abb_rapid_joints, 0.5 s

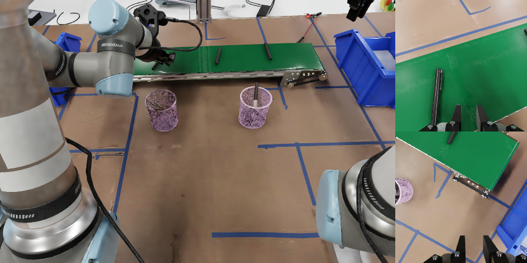R joints 75 -96 103 -100 -87 -45, 480 -355 294, 4 2 -100, 51 -86 0, 23. L joints -95 -109 -128 6 78 13, 572 132 110, 58 -26 -78, -39 -92 2, 19. Camera -123 23 614, 63 1 -78, -1 -100 -3
T_ROB_R: MoveAbsJ [75.0,-96.3,103.1,-100.0,-87.4,-45.4], vmax, fine, tool0;
T_ROB_R: g_MoveTo 22.8;
T_ROB_L: MoveAbsJ [-95.5,-109.2,-128.3,5.7,78.5,12.9], vmax, fine, tool0;
T_ROB_L: g_MoveTo 19.2;

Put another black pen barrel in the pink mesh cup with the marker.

T_ROB_R: g_MoveTo 22.4;
T_ROB_L: MoveAbsJ [-89.3,-110.7,-131.7,13.1,75.0,16.9], vmax, fine, tool0;
T_ROB_L: g_MoveTo 18.8;
